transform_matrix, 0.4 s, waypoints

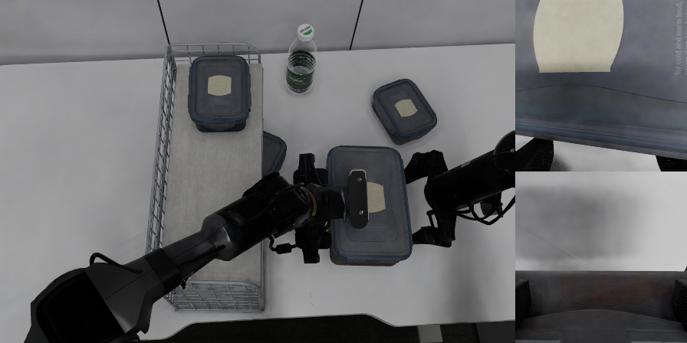R 301 -227 141, 1 48 -88, -100 5 1, 99. L 301 -81 150, 28 -36 -89, -96 -1 -30, 71. Camera 20 30 937, 41 -1 -91, -3 -100 0
right matrix: -0.048 -0.999 0.011 0.301 -0.878 0.047 0.476 -0.227 -0.476 0.013 -0.879 0.141; gripper: 0.099
left matrix: -0.095 -0.955 0.280 0.301 -0.931 -0.015 -0.365 -0.081 0.353 -0.295 -0.888 0.150; gripper: 0.071

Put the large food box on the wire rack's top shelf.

right matrix: -0.158 -0.983 0.092 0.284 -0.803 0.182 0.568 -0.176 -0.575 0.015 -0.818 0.212
left matrix: -0.231 -0.949 0.214 0.282 -0.905 0.129 -0.406 -0.038 0.358 -0.288 -0.888 0.213; gripper: 0.070
